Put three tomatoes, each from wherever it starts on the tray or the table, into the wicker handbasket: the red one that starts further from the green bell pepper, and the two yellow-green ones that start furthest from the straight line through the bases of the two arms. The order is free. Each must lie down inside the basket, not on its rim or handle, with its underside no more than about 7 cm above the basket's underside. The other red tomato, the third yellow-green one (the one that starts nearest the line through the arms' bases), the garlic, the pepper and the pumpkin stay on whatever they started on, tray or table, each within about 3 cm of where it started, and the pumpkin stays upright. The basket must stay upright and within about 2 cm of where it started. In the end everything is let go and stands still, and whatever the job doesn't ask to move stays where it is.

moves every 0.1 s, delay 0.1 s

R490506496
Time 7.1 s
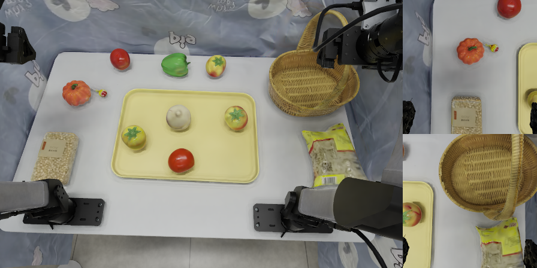C564 R572606343500589546600503495094 L400606346500589546600502496094

R480512491
R471515487502501501500
R469511485505503500500
R471508486506505499500
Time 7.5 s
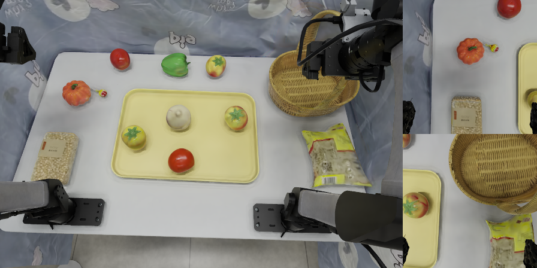C564 R565613339497591541600504499094 L400606346500589546600502496094

R472509488506506499500
R474512490506507500500
R475513490506508500500
R475512491506508500500
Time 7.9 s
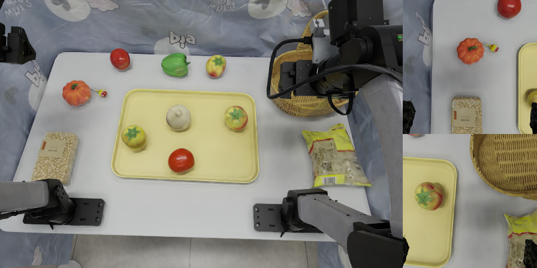C564 R553619333496591542600504500094 L400606346500589546600502496094

R475511492506509500500
R476511492507509501500
R476512492507510501500
R476512491507510501500
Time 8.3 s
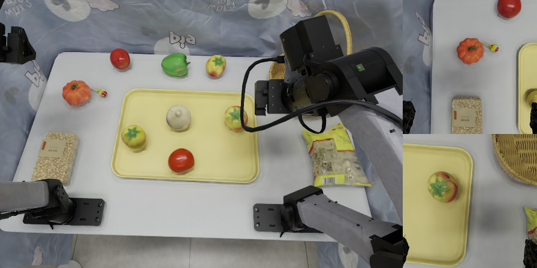C564 R543625329497591542600503501094 L400606346500589546600502496094

R475511492507510501500
R476512493507510502500
R476512493507511502500
R475513494507511502500
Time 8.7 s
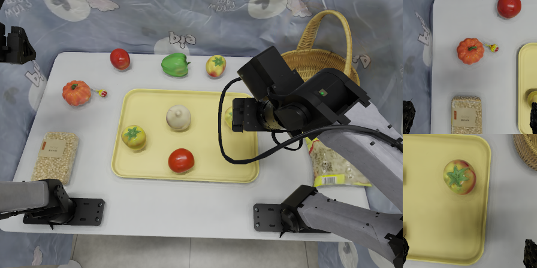C564 R532632322497590544600503500094 L400606346500589546600502496094

R473515494506510501500
R473516494506510501500
R473516494506509501500
R473516494506509502500
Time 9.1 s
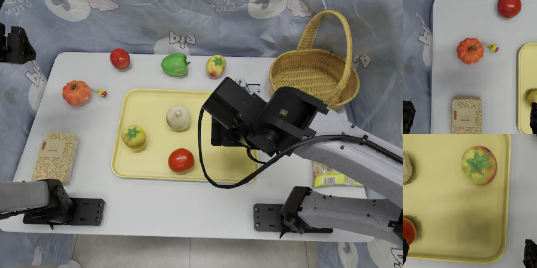C564 R521639317498589545600503498094 L400606346500589546600502496094

R472516494506509502500
R471517493506508502500
R471516493506508502500
R471517493506507502500
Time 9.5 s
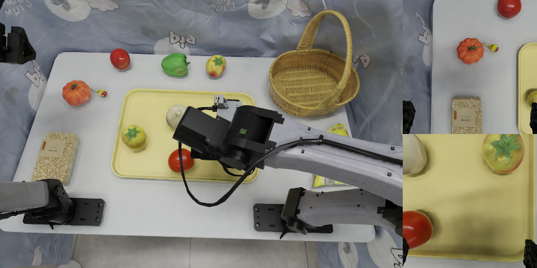C564 R511646313499589546600504496094 L400606346500589546600502496094

R471517493506507502500
R471517492506506502500
R470516492506506502500
R479507497506506502500
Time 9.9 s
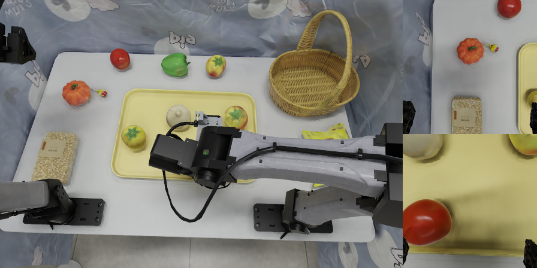C564 R501654308500588547600504494094 L400606346500589546600502496094

R479504499506505503500
R478499500506505503500
R476500498506503503500
R483499500505503502500
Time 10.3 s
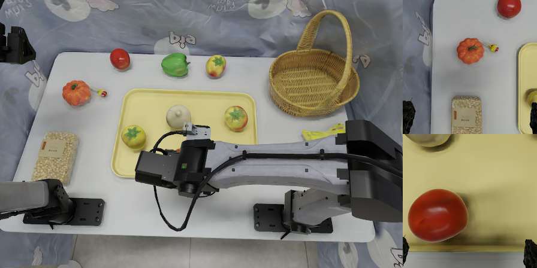C564 R494659305500588548599505491094 L400606346500589546600502496094

R487498501505503502500
R487497502505503501500
R486497501506502501500
R488498501506501500500
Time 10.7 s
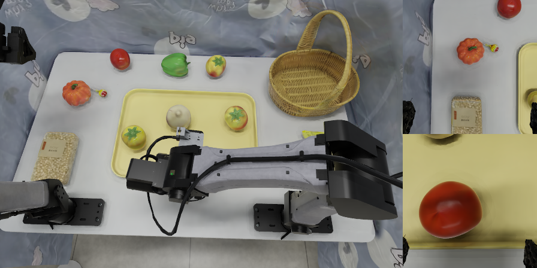C564 R490661304500588548599506489094 L400606346500589546600502496094

R490497502505501500500
R490496503505502500500
R489496502505502500500
R490496502505501500500
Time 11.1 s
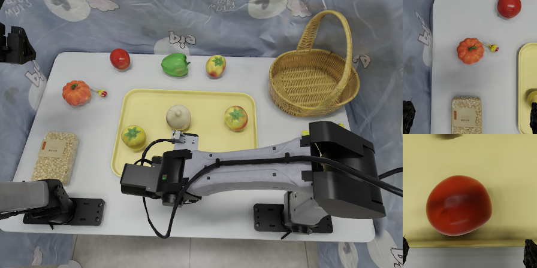C564 R488662303500587549599506489094 L400606346500589546600502496094

R493495502505501500500
R496494504505501500500
R497493504505501500500
R498493505505501500500
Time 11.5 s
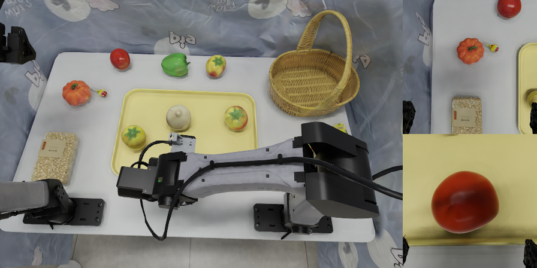C564 R486663302499587549599507489094 L400606346500589546600502496094

R498493504505501499500
R498493504505501499500
R499494504504500499500
R503497503503500498500
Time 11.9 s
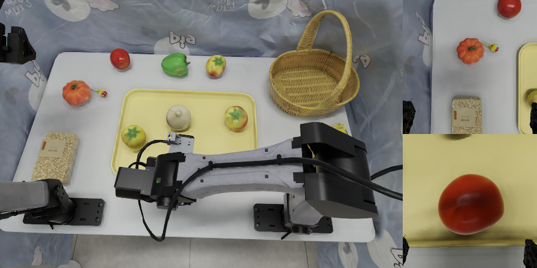C564 R485662302498586550599509488094 L400606346500589546600502496094

R505499502502500497500
R504500500
R504500499
R502500499
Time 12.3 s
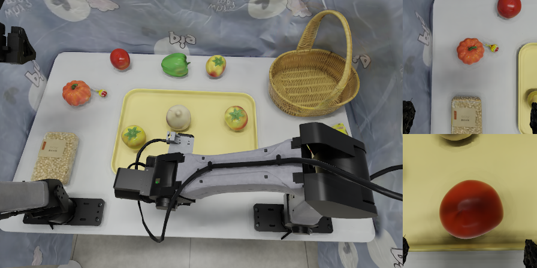C564 R485662303499585553599508489094 L400606346500589546600502496094

hold
hold
hold
hold
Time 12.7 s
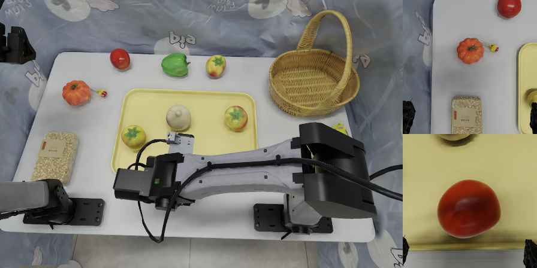C564 R486661303500585553599507489094 L400606346500589546600502496094

hold
R500509504
R500518509
R499528514
R500535518499499501500
R499535520
R496532519499498503500
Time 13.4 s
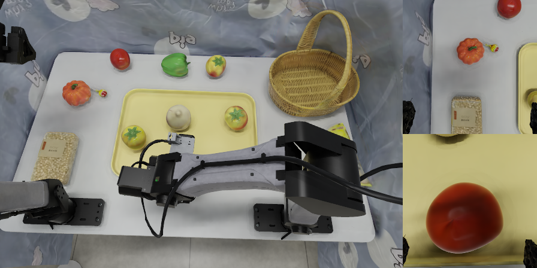C564 R487668306503585553599505488094 L400606346500589546600502496094

R493526515499497504500
R494522512499497504500
R495516507499498503500
R496511504498498503500
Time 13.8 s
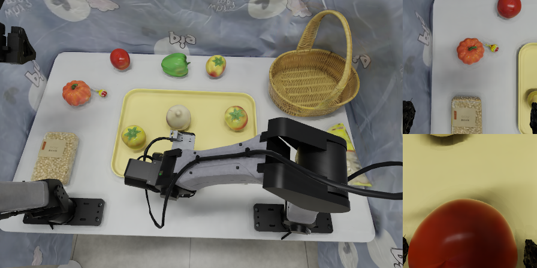C564 R486674311502584554599505488094 L400606346500589546600502496094

R498508502498499502495
R500507501498499502495
R501508501498499502490
R501508501498499501490
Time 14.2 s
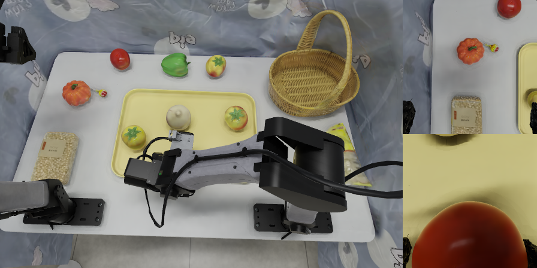C564 R485676311500584554599506489088 L400606346500589546600502496094

R501507501498499501490
R499504500498499501490
R500491496498501501490
R501477492499502500490
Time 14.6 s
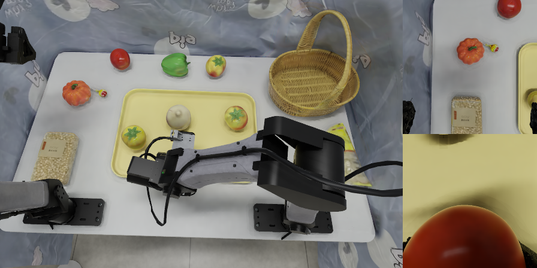C564 R486677312500584554599507490074 L400606346500589546600502496094

R504464492499504500490
R506451493500506500495
R504456494501505501495
R505469494501504501495
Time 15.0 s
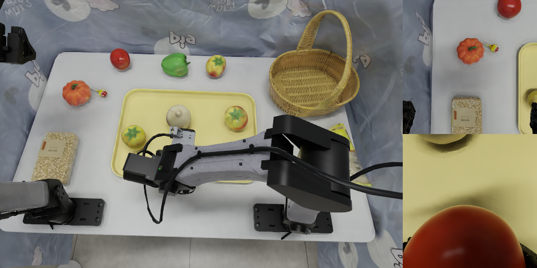C564 R486671312502585552599506487073 L400606346500589546600502496094

R507482495501503499505
R506486496
R503486497
R501485497
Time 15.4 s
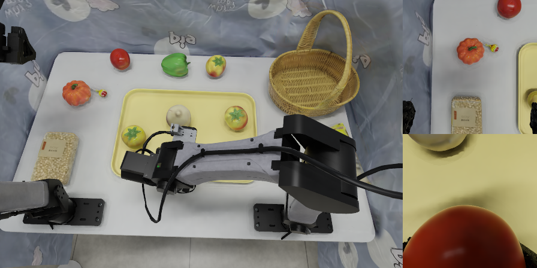C564 R487668311504585552599505485073 L400606346500589546600502496094

R499486498
R498488500
R500493502
R501497502
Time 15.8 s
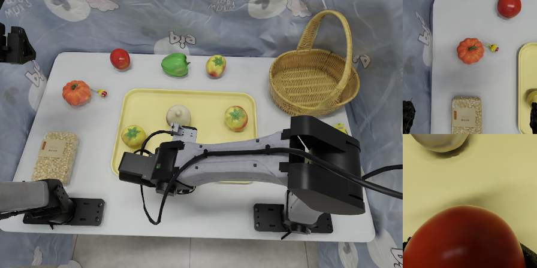C564 R487665310504585552598506484073 L400606346500589546600502496094

R501499502
R500499502
hold
hold
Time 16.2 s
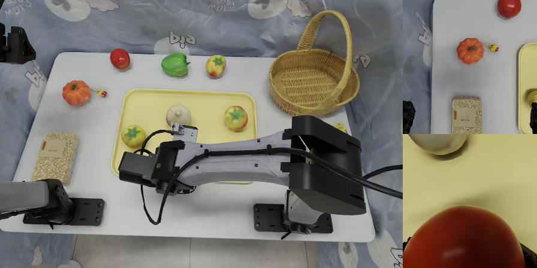C564 R487665310504585553598506483073 L400606346500589546600502496094

hold
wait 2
R505491504500502500500
R512481509501505499500
R520474516502507499500
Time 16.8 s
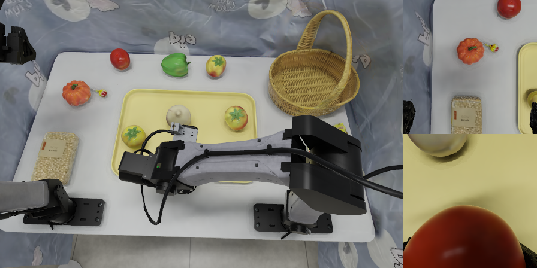C564 R488664310504585553598505483073 L400606346500589546600502496094

R527473523502510498500
R533478528502511496500
R535483529501511494500
R535486529501510494500
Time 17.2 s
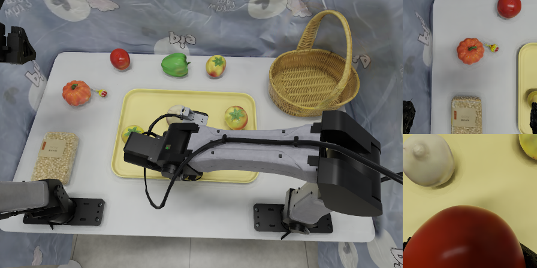C564 R494655317509583555596507474073 L400606346500589546600502496094

R534488530501509495500
R533489530501508495500
R532490531501508495500
R532492531500507495500
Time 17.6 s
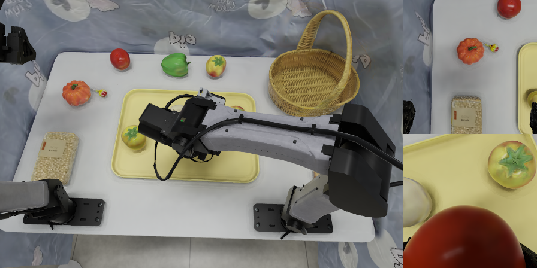C564 R502652325517582554593505464073 L400606346500589546600502496094

R531492532501507495500
R530493532501507496500
R529493532501507496500
R528494533501507497500
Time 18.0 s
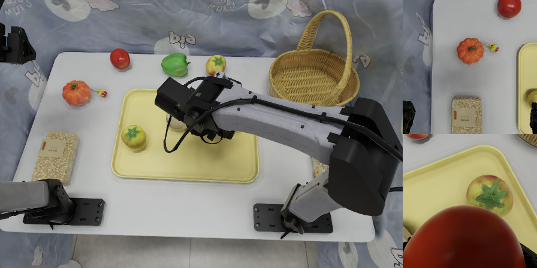C564 R514650336527581552588502453073 L400606346500589546600502496094

R528494534502507497500
R527496534502507497500
R526497535502507497500
R526499536502507497500
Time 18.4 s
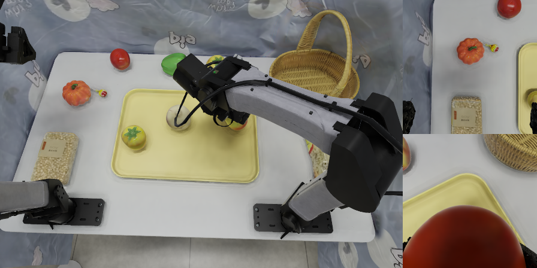C564 R524647345534580550583500444073 L400606346500589546600502496094

R527501537502507496500
R528504536502507496500
R529504535502507496500
R531503533502508497500
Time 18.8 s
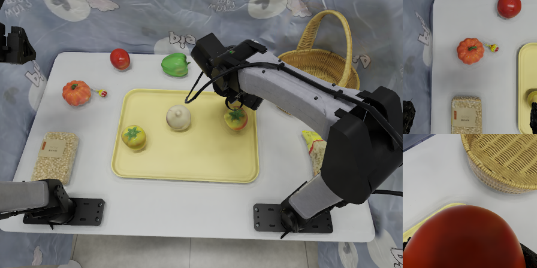C564 R533645353540578548577499437073 L400606346500589546600502496094

R532502533502508497500
R534502530502508497500
R535503527502507497500
R538505522502507497500
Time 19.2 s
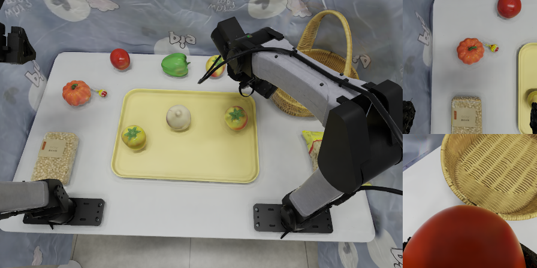C564 R545644361548576544569498428073 L400606346500589546600502496094

R539506519502508497500
R539512518502508496500
R539518517501508496500
R538526517501508496500
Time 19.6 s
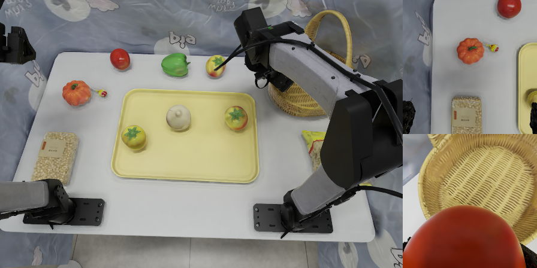C564 R556643365553574542563499422073 L400606346500589546600502496094

R537534517500508496500
R536538518499507497500
R534538520500506497500
R534538521501504498500
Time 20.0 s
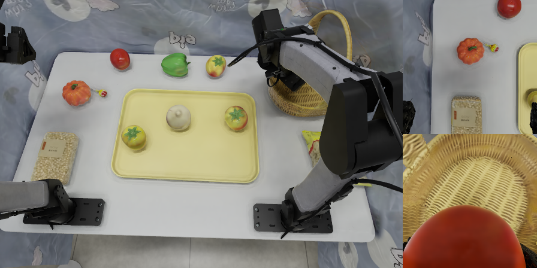C564 R569649369559572536554498416073 L400606346500589546600502496094

R533539520501503498500
R532540521
R531541522
R521533517
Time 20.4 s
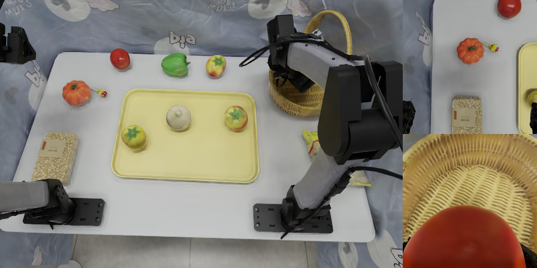C564 R579657373563570533549497413073 L400606346500589546600502496094

R517532516
R514531516500497502500
R516534515500497502500
R512532511499497503500
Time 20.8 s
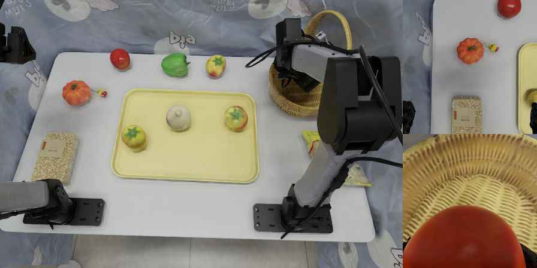C564 R585662377565568533548497413073 L400606346500589546600502496094

R509529510500497503500
R507527510500497504500
R507529509499497504500
R508530508499497504500
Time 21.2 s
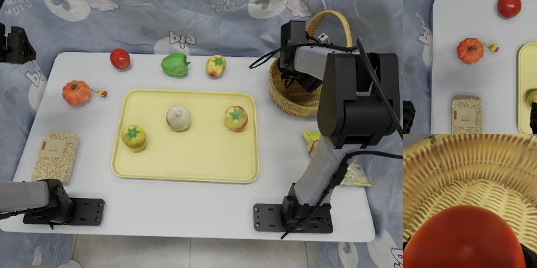C564 R589665379565568534549497413073 L400606346500589546600502496094

R506528508499497504500
R505527508500497504500
R505527507499497504500
R505526507500498504500
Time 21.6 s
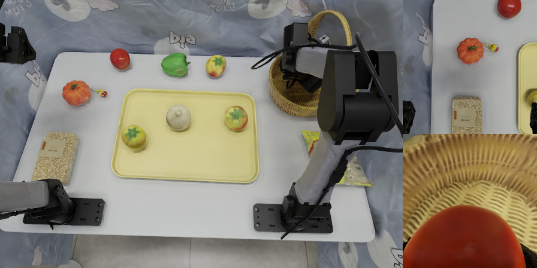C564 R591667380565568534549497413073 L400606346500589546600502496094

R504524505499498504514
R502522505500498504513
R501520505500497504508
R501520504500497504500
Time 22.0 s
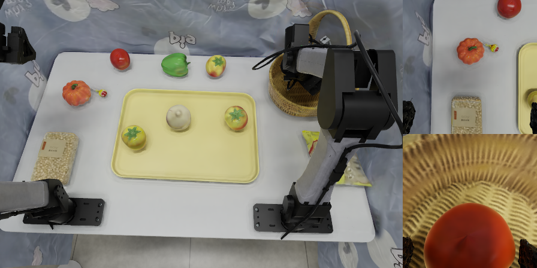C564 R592669381565568534549497413086 L400606346500589546600502496094

R501520504499498504500
R501521503499498504500
R500519501499498503500
R499512501
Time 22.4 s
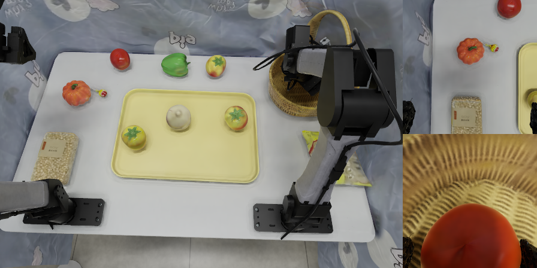C564 R592672381563570534550497413086 L400606346500589546600502496094

R499505501
R500500503
hold
hold
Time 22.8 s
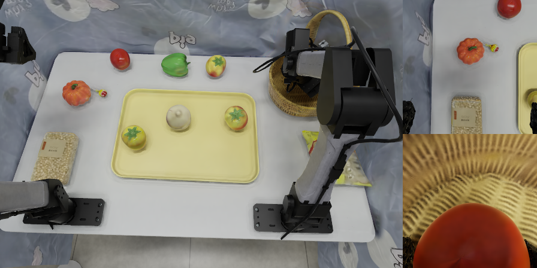C564 R592674382561571535551498414086 L400606346500589546600502496094

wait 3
R494490496
R488480492
R480470489
R474459488
R469450490
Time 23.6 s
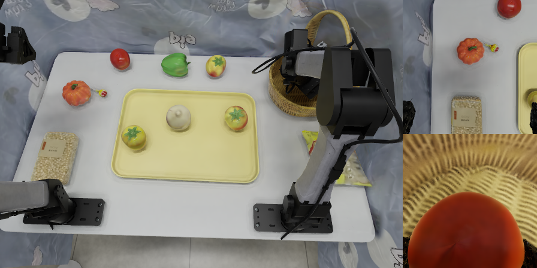C564 R589673380561572533552496415086 L400606346500589546600502496094

R469446491503502498500
R470448491503503498500
R470451489502504498500
R468455488501503498500
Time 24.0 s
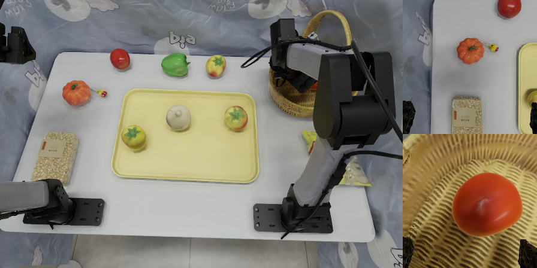C564 R580665379559573535554497416086 L400606346500589546600502496094

R467457488500501499500
R466460489499500500508
R466461490499499501508
R464465491498498502500
